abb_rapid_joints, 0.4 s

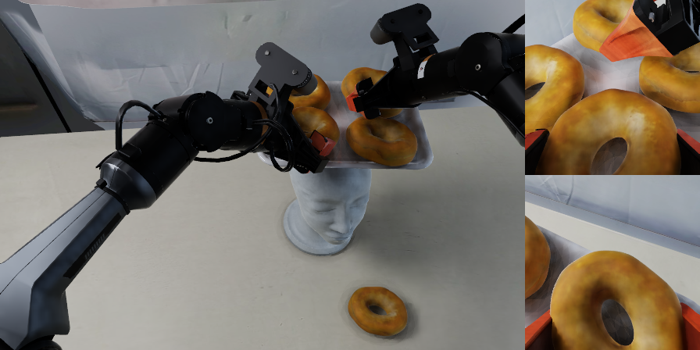R joints 16 97 -96 13 53 -18, 452 -183 310, 62 27 -73, 40 -91 1, 80. L joints -33 102 -98 -32 40 35, 375 -58 317, 49 -65 -58, -80 -60 -1, 82. Camera -17 33 727, 61 -5 -79, -8 -100 0
T_ROB_R: MoveAbsJ [16.2,96.9,-95.7,12.9,52.6,-18.2], vmax, fine, tool0;
T_ROB_R: g_MoveTo 80.2;
T_ROB_L: MoveAbsJ [-32.7,101.9,-98.0,-31.9,39.9,34.7], vmax, fine, tool0;
T_ROB_L: g_MoveTo 81.5;

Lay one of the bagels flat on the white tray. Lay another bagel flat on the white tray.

T_ROB_R: MoveAbsJ [15.7,95.9,-95.3,13.6,52.2,-18.7], vmax, fine, tool0;
T_ROB_R: g_MoveTo 73.8;
T_ROB_L: MoveAbsJ [-32.8,101.9,-97.1,-32.8,39.6,35.7], vmax, fine, tool0;
T_ROB_L: g_MoveTo 74.7;
